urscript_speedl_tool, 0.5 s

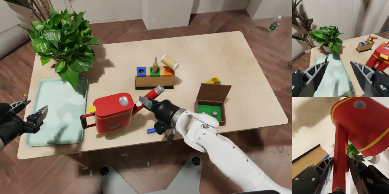R -1 643 352, -69 34 64, -59 -77 -23, 33. L -348 550 269, 25 50 83, 96 0 -28, 59. Camera 817, 0 88 48, 100 0 0

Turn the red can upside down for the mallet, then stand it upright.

speedl(in_tool([0.010, -0.099, 0.037, 0.28, -0.11, -0.23]), a=5) # right
rq_move(255) # right
speedl(in_tool([0.000, 0.000, 0.000, 0.00, 0.00, 0.00]), a=5) # left
rq_move(69) # left
